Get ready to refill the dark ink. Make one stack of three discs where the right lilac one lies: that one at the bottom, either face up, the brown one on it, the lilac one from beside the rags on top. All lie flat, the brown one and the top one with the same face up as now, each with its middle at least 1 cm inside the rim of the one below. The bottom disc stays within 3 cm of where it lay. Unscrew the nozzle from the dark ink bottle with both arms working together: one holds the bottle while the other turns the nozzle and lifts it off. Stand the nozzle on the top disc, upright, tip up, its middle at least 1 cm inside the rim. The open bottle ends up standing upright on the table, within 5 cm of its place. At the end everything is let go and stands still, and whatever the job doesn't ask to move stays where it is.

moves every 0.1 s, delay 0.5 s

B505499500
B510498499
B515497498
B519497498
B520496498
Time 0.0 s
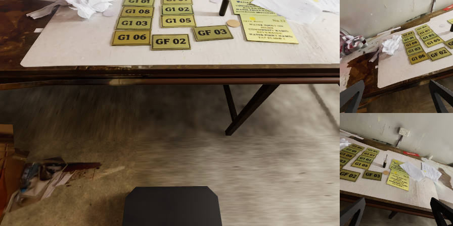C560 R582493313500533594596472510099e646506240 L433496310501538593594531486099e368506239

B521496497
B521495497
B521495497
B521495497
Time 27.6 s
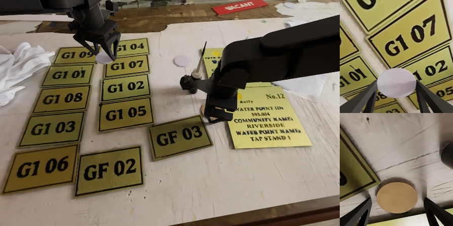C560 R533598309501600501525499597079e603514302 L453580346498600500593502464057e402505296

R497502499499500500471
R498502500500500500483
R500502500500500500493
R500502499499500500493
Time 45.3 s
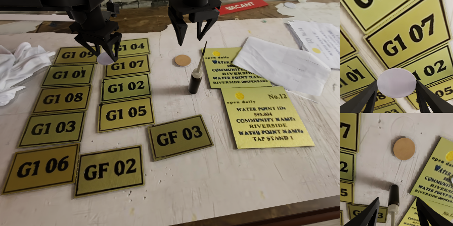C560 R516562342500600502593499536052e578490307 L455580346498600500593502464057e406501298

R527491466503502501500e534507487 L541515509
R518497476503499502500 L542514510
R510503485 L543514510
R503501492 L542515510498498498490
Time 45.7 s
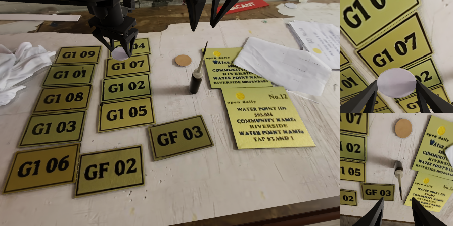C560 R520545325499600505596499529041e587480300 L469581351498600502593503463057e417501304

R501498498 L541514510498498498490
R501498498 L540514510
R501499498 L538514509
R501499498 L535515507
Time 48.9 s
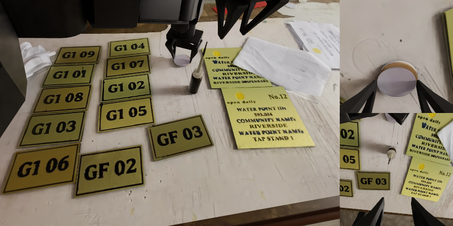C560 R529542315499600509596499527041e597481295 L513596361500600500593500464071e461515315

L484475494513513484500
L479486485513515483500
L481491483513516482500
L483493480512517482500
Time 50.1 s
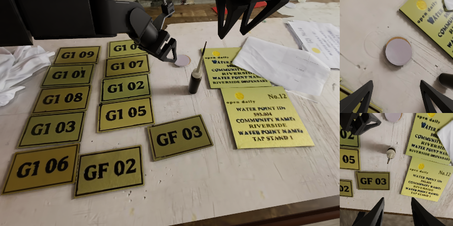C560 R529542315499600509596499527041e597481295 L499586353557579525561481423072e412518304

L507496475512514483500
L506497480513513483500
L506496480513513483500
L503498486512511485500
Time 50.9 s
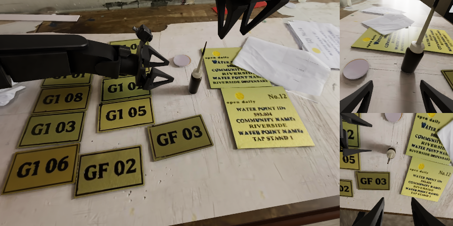C560 R529542315499600509596499527041e597481295 L503583332595528510511497401072e399532294

L500497504
L500497504
L500497504
L500498503
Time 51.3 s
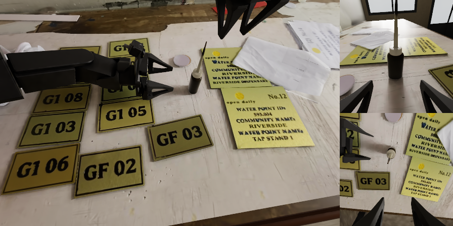C560 R529542315499600509596499527041e597481295 L504583326599512500499507400072e399538293

L500497503
L500498502
hold
hold
hold
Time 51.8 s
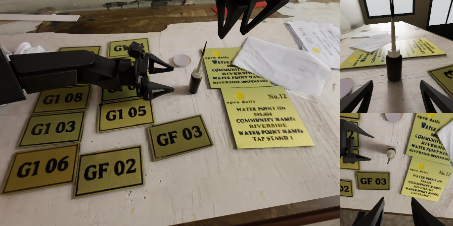C560 R529542315499600509596499527041e597481295 L504583327599511500499507400072e399539293

hold
R498501504 L504502501
R496503507499500501500 L508503502
R491506516499501502494 L518506501500501499489
R487509523499502503494 L524509500499501499489
R485509524499502502494 L526509499498501500489
R486509522 L523507499
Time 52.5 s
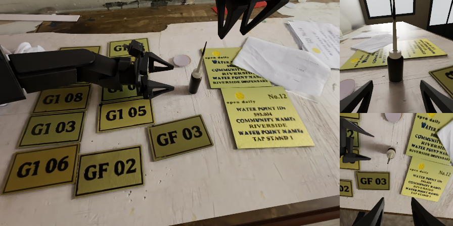C560 R529542315499600509596499527040e597481295 L505582327599511501500508400072e400540294

R491505517500502501500 L520504501499499499495
R496504510 L519505500
R499502506 L517504498
R500500504 L514502498
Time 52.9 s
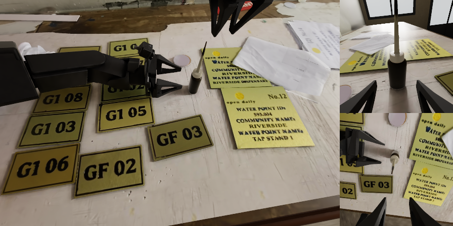C560 R524545321495600506596504526033e595484298 L513585328599511500499509400059e405542297

R500500504 L508500499
R500500503 L503501500
R500500503 L501501500499500500465
R500500502 L501501500499500500465
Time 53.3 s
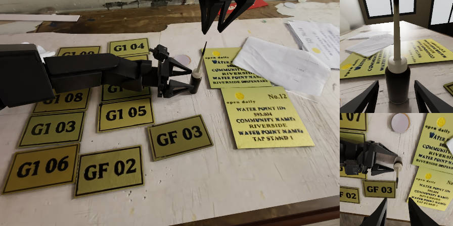C560 R522547325494600506597505525031e593485300 L520586328599511500499509400054e410544299

L501500499499500499480
L501500499499500499484
L501501499499500500484
L501501499499500500484
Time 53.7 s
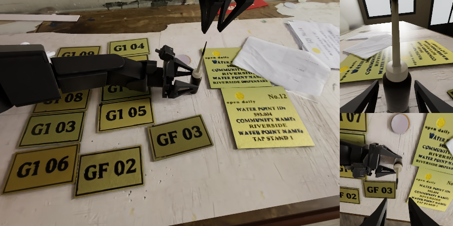C560 R522547325494600506597505525031e593485300 L522586328599511500499509400040e412545300

hold
hold
hold
hold
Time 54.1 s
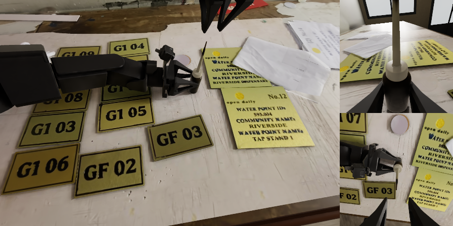C560 R522547325494600506597505525031e592485300 L522586328599511500500508400036e412545300

R499505501500500499500
R498509503500500497500
R497520503499499496500
R497528503498499497500
R499534500498500498495
R500533500498501499495
R500529498498500500494
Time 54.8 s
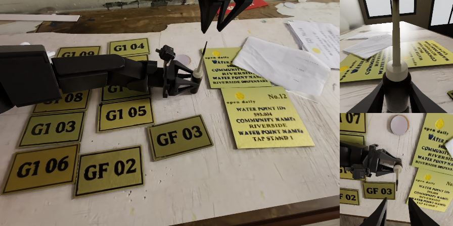C560 R522548326496600507597503525031e591486301 L522586328599510500500508400036e412545300

R500526499
R500519499
R500514498
R500507500
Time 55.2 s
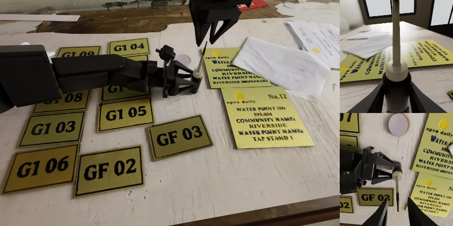C560 R521559328498600506597500526026e588491304 L522586328599510500500508400036e412545300

R500505499
R500503499
R500503499
R500503499500500500478
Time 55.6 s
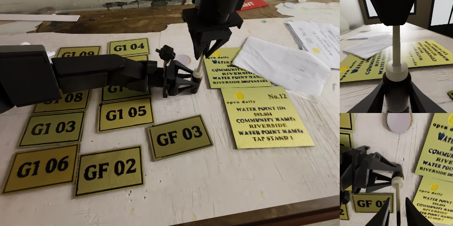C560 R521566328498600506597500526023e588497306 L522586328599510500500508400036e412545300

R500503499500500500478
R500502498499500500492
R500502498
hold
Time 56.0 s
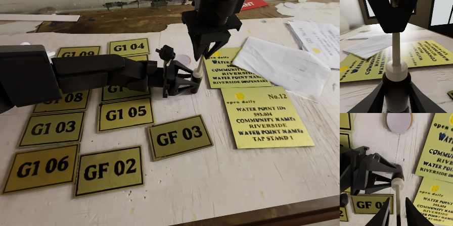C560 R521566328498600506597500526023e588497306 L522586328599510500500508400035e412545300

R500502499
R500501499500494500496
R500501499500488499496
R501501499500478498496
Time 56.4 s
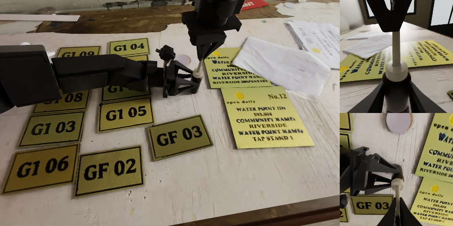C560 R521567328498600506597500525005e588497306 L522586328599510500500508400035e412545300

R502500499501471497496e506488494
R504500500501470497496
R504500500501470498496
R505500502501471497496
R505500502501471497496e501486495
R505500502501472497496e499485495
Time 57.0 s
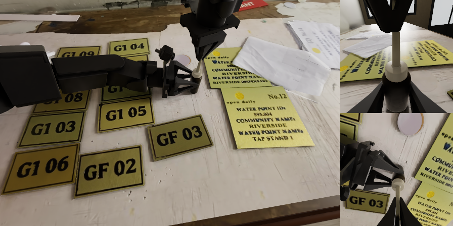C560 R520567328498600506585499553005e589495305 L522586328599510501500508400035e412545300

R506500504501472497496
R505499504501471497496
R505499504501472498496
R505498505501472498496
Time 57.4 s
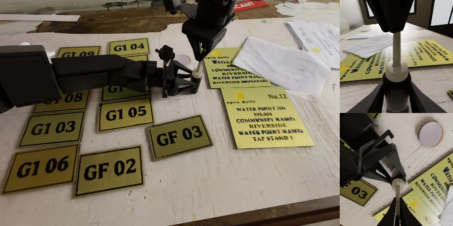C560 R520567327497600506551496586005e591492303 L522586328599510501500508400036e412545300

R504497505501472498496e493491499
R502496505502475498496e491490500
R502494505502477497496
R502489505502486498496
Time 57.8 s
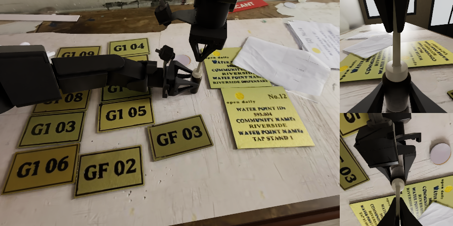C560 R520567327497600505506495600005e591490303 L522586328599510500500508400036e412545300

R502484506502496499496
R501482504
R501481505
R501484506503500500496 L498501501
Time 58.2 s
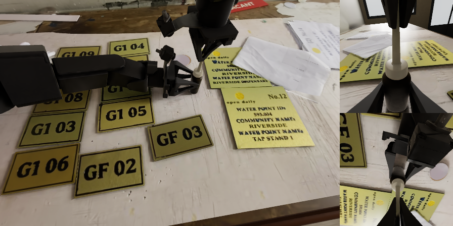C560 R520566326497600504465495594005e589488303 L522586328599510500500508400036e412545300

R500488505
R500489505
R500489505
R500490505
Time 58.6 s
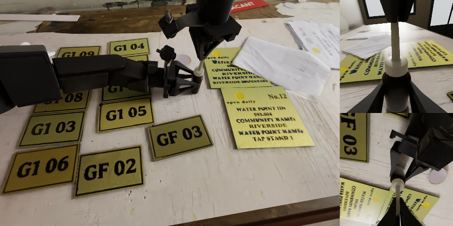C560 R521564326498600503461496592005e588487303 L523586328599510500499508400036e412545300

R500490505
R500492504
R500495502
R500498501
hold
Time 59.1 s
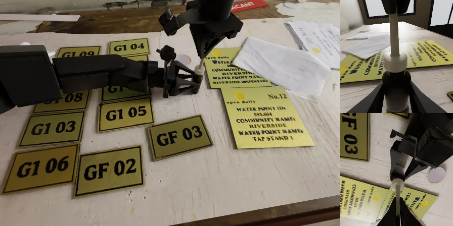C560 R521563327498600504461496592005e588486302 L523586328599510500499508400036e412545300

hold
hold
R501498504
R501497507
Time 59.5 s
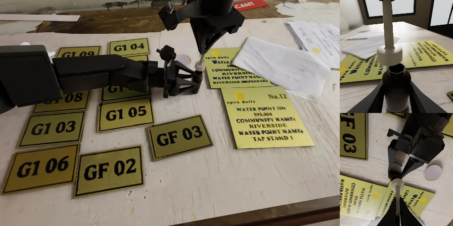C560 R521561327498600505461494592005e588485302 L523586328599510500499508400036e412545300

R502496521500502500496 L500500500500500500514
R502496531500503500496
R502499547501506501496 L500500500500500500513
R503504554500507501496
R498515552499509500496 L496499500500500500512
R491524546497509500496 L492498500500500500512
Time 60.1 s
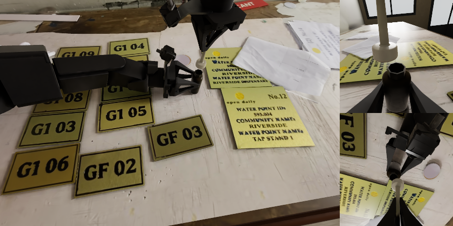C560 R522560330498600505460495592005e587485302 L523586328599510500499508400037e412545300

R480534531496507500496 L482497501500500500510
R475540524496507499496 L475495499
R479544512495504499496 L472492495
R484544507496504499496 L474489489
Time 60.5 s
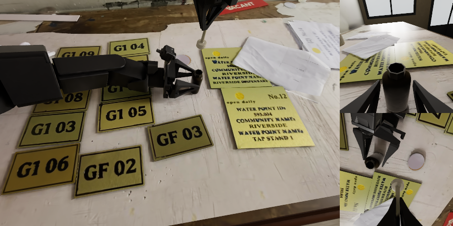C560 R522557349498600507467493594005e579487305 L522586328599510500499508400054e411545300

R496537503497502499496 L483488477
R501532500 L490489468
R502525498 L495491458
R499521496 L498493454500503499500
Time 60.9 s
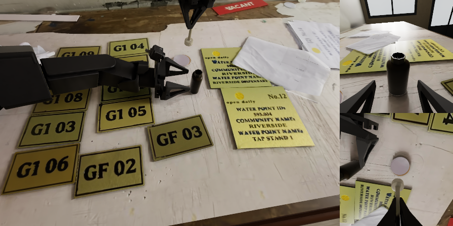C560 R513568359498600503474497596005e566495311 L513586329599511502501506400064e406544296

R499518496 L499497453499503499505
R498515496 L499497455498503499505
R498513495 L499498465498503499500
R498511495 L500500474
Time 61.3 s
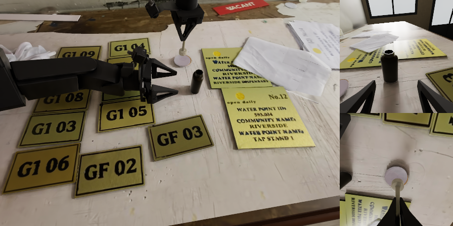C560 R512577361499600502475498597005e561502313 L506582321599511503502509400064e397541290

R498511495 L501502485
R498511495 L501502490
R498511495 L501503493
R498508496 L501503493
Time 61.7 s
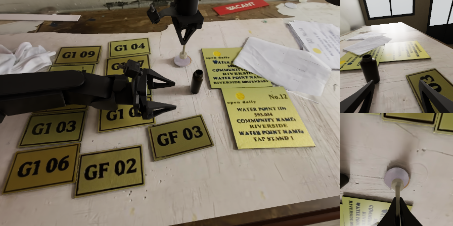C560 R513579361500600502475498597005e561504314 L505580307599510502501509400068e391541285

R498503498 L501503493
L501503495
L500502498
hold
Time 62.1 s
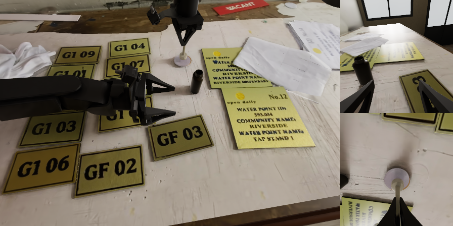C560 R513581360500600501475499597005e561504314 L505579305600510501500508400068e390541284

hold
R499501499500500500531
R500500500500500500531
R500495499500500500526
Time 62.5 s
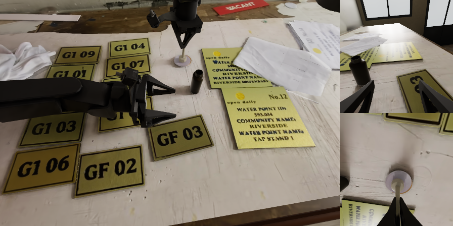C560 R512582360500600500475500597005e561505314 L505580304600510500499507400068e390542284

R500490500500500500508
R500476500500500500510
R501464501501500500508
R503451505503500499512
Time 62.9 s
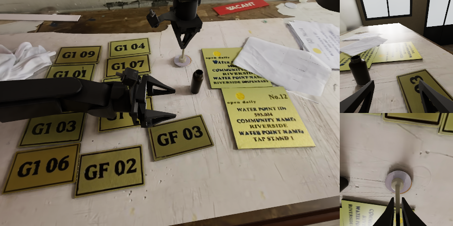C560 R512582360500600500476499597030e561505314 L505580304600510500499507400068e390542284

R505449504503500499508
R511456497503500499508
R515460489502500499505
R523464483
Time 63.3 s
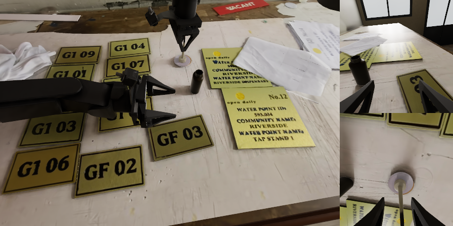C560 R511577359498600498476501597043e561502313 L505580304600510500499507400068e390542284

R524466480
R519475482
R514483486
R508491493e504486493
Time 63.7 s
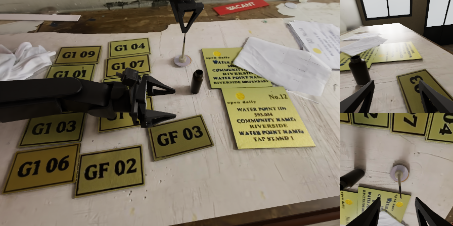C560 R511561356498600499475500597054e564492310 L505580304600510500499507400068e390542284

R507493498e501489495
R506493502
R504494501
R504494501
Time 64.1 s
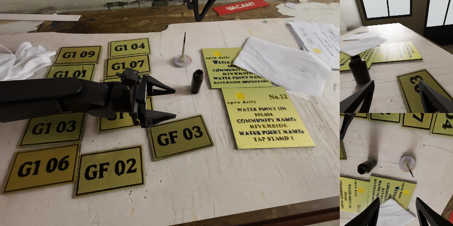C560 R517552350498600500475499597055e572483306 L505580304600510500499507400068e390542284

R504494501
R503495501
R502498501
R502500500
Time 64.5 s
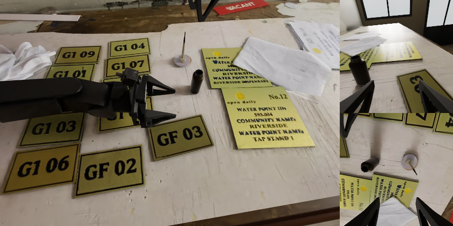C560 R518551350499600500475499597055e572481305 L505580304600510500499507400068e390542284

hold
hold
hold
hold
hold
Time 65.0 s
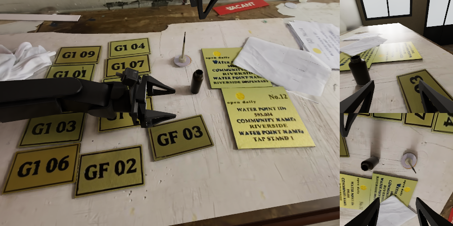C560 R519550350500600501475499597055e572481305 L505580304600510500499507400068e390542284

hold
hold
hold
hold
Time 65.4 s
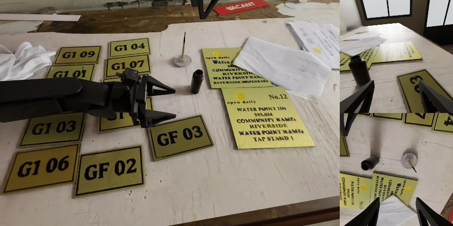C560 R519550350500600501475499597055e573481304 L505580304600510500499507400068e390542284

hold
hold
hold
hold
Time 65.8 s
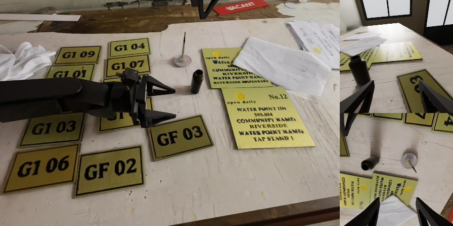C560 R519550350500600501475499597055e573480304 L505580304600510500499507400068e390542284

hold
hold
hold
hold
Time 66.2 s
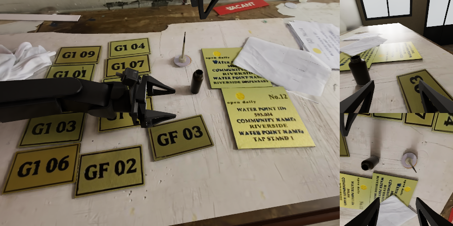C560 R519550350500600501475499597055e573480304 L505580304600510500499507400068e390542284

done
